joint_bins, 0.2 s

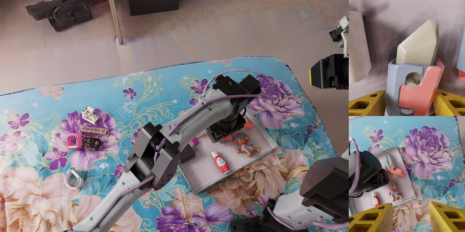R joints -40 85 106 -93 -26 -33, 255 -370 319, 50 15 -85, 0 -99 -17, 36. L joints -56 155 149 -78 0 -76, 294 -195 26, 6 -8 -99, 34 -94 10, 46. Camera -81 19 808, 51 -8 -86, -15 -99 0

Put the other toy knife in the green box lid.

128 128 128 128 128 128 96 128 128 128 128 128 128 106
